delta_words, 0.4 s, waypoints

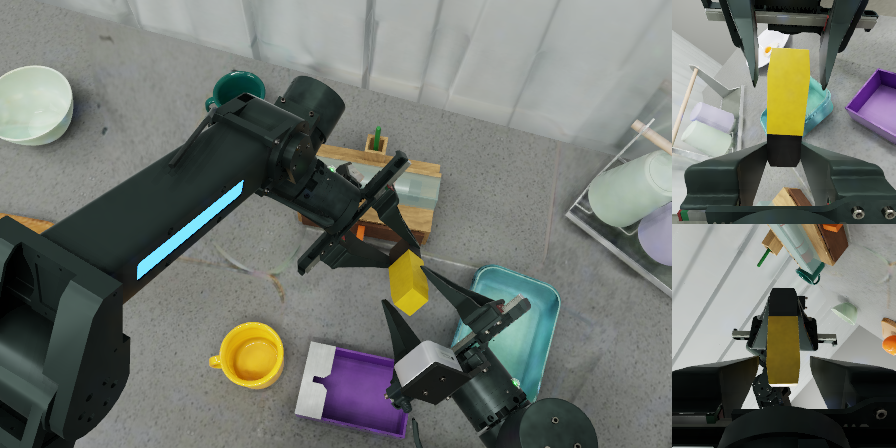R 77 560 161, -55 5 83, -65 60 -46, 54. L 75 601 219, 76 55 -34, -64 58 -50, 32. Camera 780, 0 92 39, 100 0 0

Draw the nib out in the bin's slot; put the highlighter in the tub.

R left 1 down 1 away 2 tipaway 0 close 54 L right 0 tipaway 0 close 32
